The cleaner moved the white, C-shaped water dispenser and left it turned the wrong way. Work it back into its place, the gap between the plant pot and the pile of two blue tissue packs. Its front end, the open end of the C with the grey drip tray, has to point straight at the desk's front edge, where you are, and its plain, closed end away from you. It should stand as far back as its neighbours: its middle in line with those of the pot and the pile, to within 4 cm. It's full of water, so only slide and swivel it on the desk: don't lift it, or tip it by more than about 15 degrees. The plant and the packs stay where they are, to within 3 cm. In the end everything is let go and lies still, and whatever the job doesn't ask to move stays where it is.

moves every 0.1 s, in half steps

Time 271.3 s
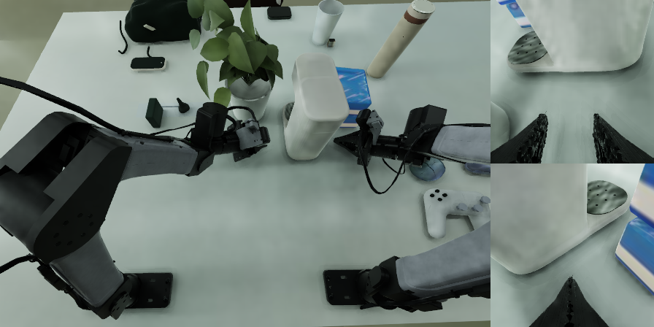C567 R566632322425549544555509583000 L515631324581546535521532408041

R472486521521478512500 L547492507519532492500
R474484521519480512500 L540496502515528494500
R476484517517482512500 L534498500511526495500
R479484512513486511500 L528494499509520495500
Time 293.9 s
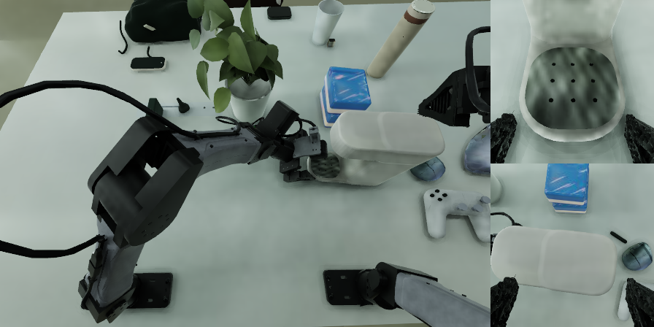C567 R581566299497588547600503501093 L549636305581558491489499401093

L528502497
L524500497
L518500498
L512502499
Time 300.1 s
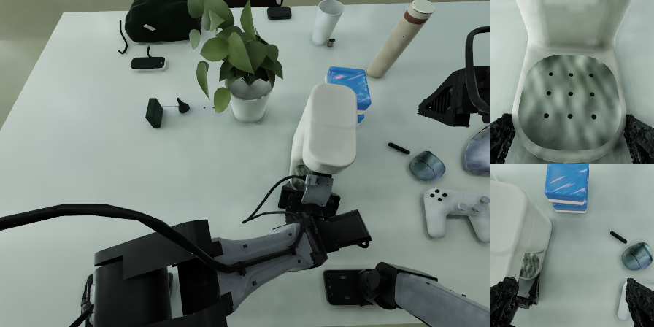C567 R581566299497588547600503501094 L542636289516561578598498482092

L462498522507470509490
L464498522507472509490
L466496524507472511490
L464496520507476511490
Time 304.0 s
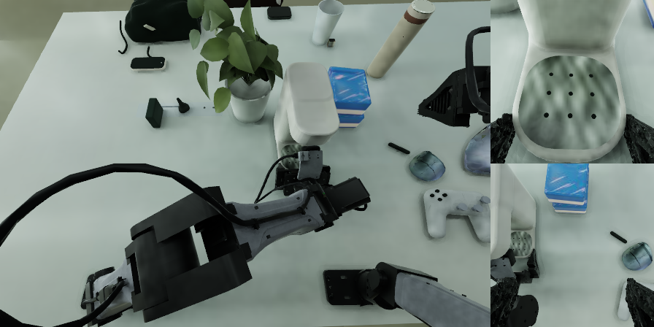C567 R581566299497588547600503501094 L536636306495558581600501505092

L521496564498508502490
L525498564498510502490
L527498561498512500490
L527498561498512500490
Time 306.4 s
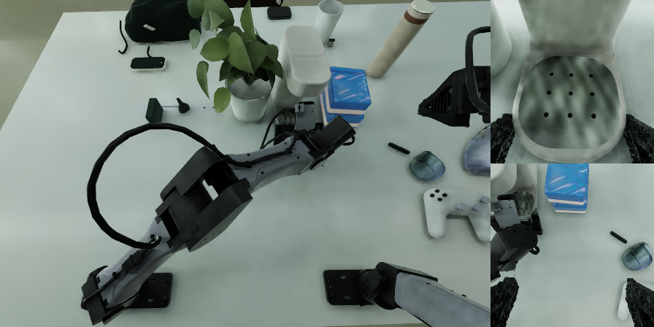C567 R581566299497588547600503501094 L537636338491557582600504508092

L529500505495514494490
L529500505495516494490
L528500503495516494490
L528500503495516494490
L528500503495516494490
L528500503495516494490
L528500503495516494490
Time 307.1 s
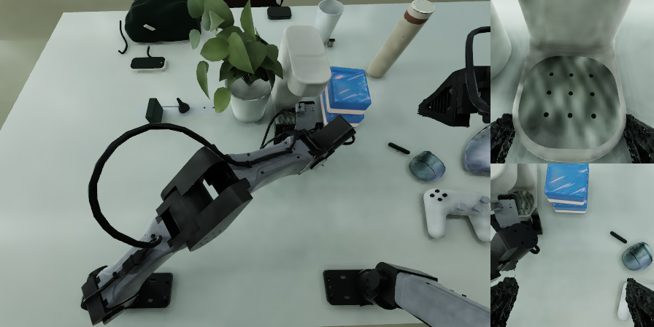C567 R581566299497588547600503501094 L537636338491557582600505507092

L528500503495514494490
L528502499497512494490
L528502497497510492490
L528502495497510492490
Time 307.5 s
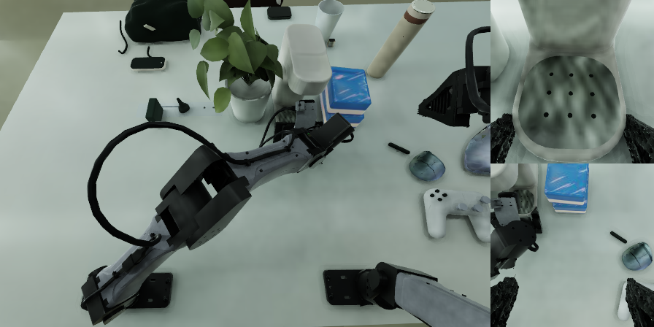C567 R581566299497588547600503501094 L537635339492557582600505506092

L527502493497510492490
L527502493497510492490
L527502493497510492490
L527502493497508492490
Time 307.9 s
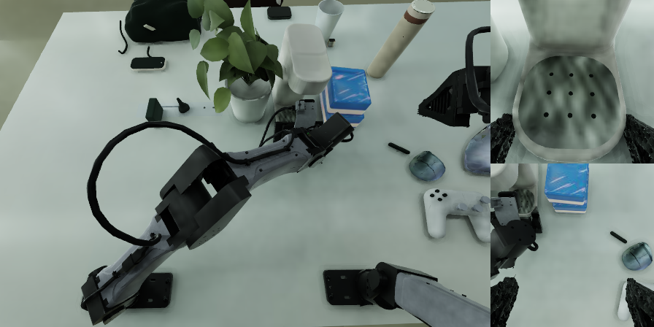C567 R581566299497588547600503501094 L537635340493557582600505505092

L527502491497508492490
L527502491497508492490
L527502491497508492490
L527502491497508492490
L527502491497508492490
L513500494498504496490
L500500496500500500490
L496500498500498502514
L500500496
L499500494
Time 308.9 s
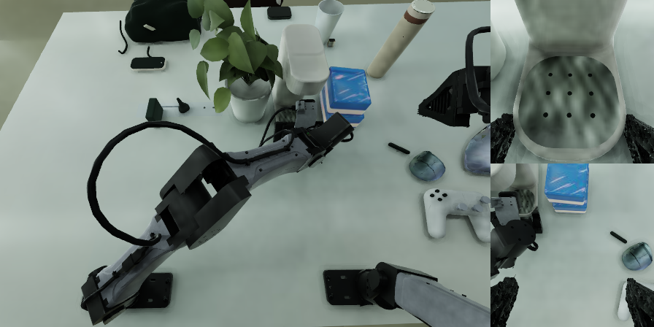C567 R581566299497588547600503501094 L537636339494558581600505504093

L500500496
L498498496
L498498496
L497496476
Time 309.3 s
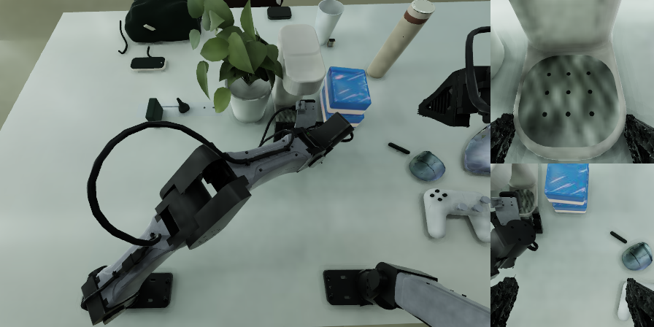C567 R581566299497588547600503501094 L538636339494558581600505504093

L499494456
L496486432
L496476412
L496470412
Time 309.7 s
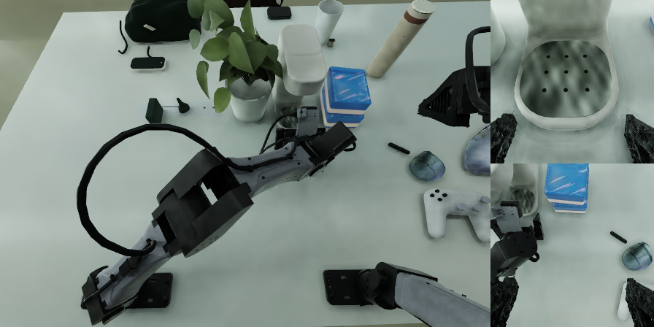C567 R581566299497588547600503501094 L539636333495558582600504503093

L493442404
L483416401500492502500
L476418426502490502500
L475422457506488499500
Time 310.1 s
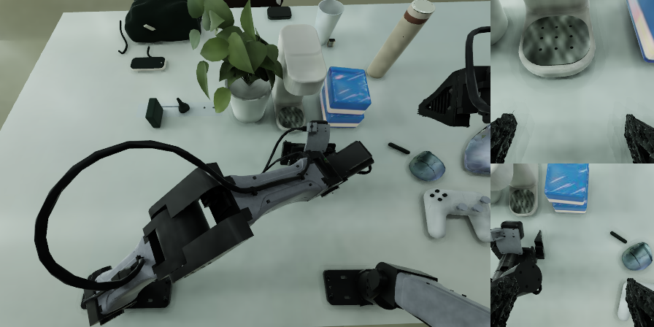C567 R581566299497588547600503501094 L542632319498560580600505499093

L470442483508488499500
L465458494508486503500
L468460498508488503500
L470456497508488501500
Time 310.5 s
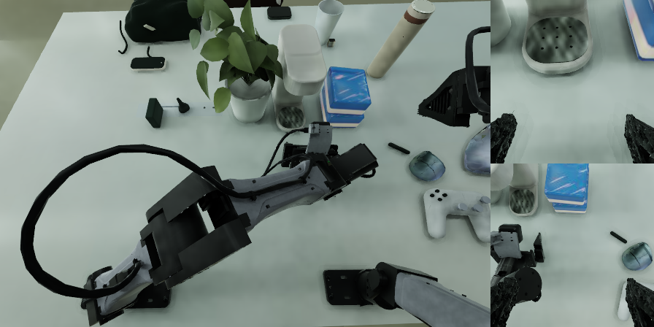C567 R581566299497588547600503501094 L542631318497560580600505500093

L472456497508488501500
L472456497508488501500
L472456499508488501500
L474456499508488499500
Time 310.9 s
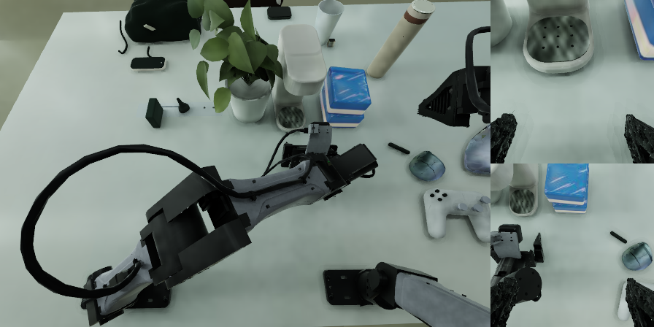C567 R581566299497588547600503501094 L541631318497561580600506500093

L474454499508490499500
L474454499508490499500
L474454499508490499500
L474454499508490499500
L474454499508490499500
L478456500508490499500
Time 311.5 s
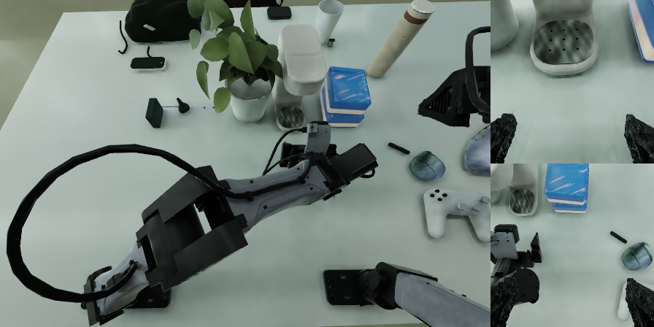C567 R581566299497588547600503501094 L540628318495559580600506502093

L486466502506492499500
L490486499504494502500
L494498499
hold
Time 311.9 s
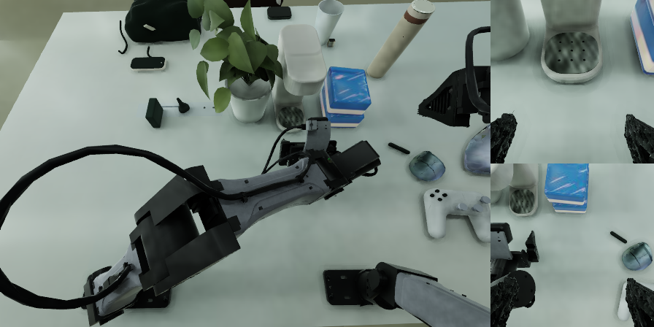C567 R581566299497588547600503501094 L538625318493558581600505504093

hold
hold
hold
hold
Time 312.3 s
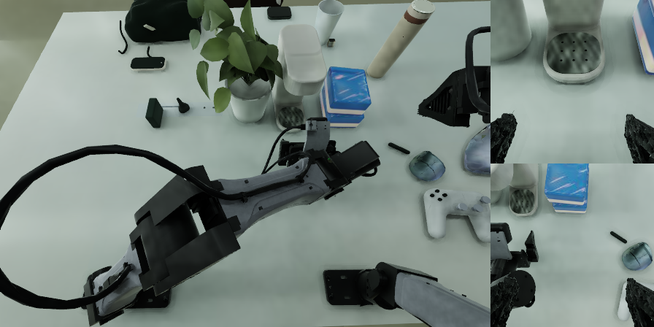C567 R581566299497588547600503501094 L538625318492558581600506505093

hold
hold
L504500502
L504500502
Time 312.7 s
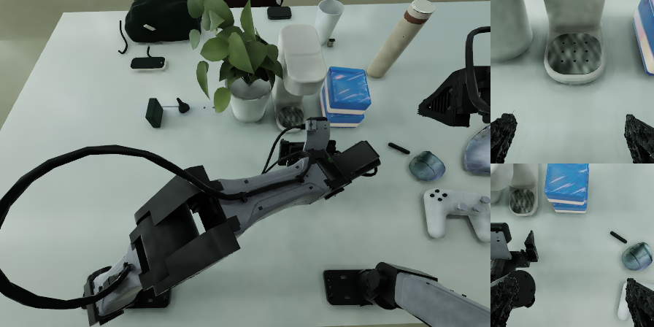C567 R581566299497588547600503501094 L538625318492557582600506506093

L504502502
L502504500
L502504500
L502506500
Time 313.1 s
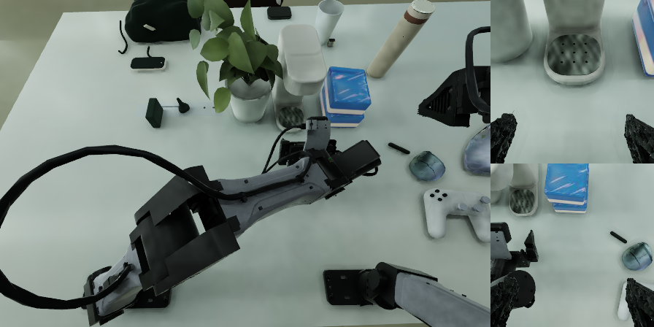C567 R581566299497588547600503501094 L538625318492557582600506506093

L502504502
L502504502
L502504500
L502506500
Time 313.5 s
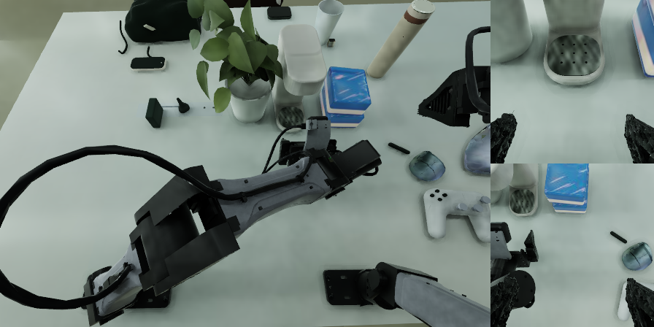C567 R581566299497588547600503501094 L538625318492557582600506506093

L502506500
L500506500
L500506500
L502506500
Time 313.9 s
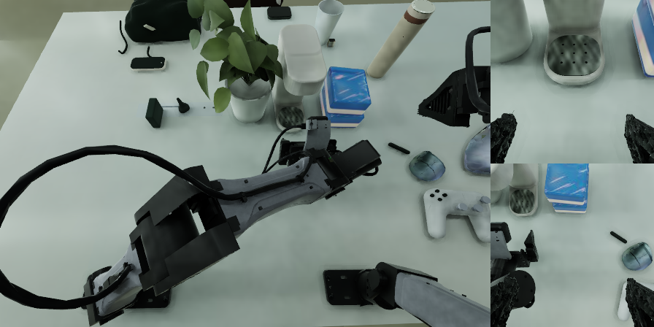C567 R581566299497588547600503501094 L538625318492557582600506506093

L502506500
done
